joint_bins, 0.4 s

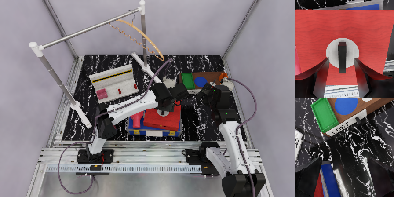R joints 1 48 45 -31 10 27, 275 -308 196, 81 -16 -56, -36 -89 -27, 86. L joints -66 118 120 -75 -23 -52, 218 -73 184, 48 -9 -87, -17 -98 0, 45. Camera -171 12 947, 50 0 -86, 0 -100 0

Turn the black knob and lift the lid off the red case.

128 128 128 128 128 128 255 128 125 114 139 128 128 132
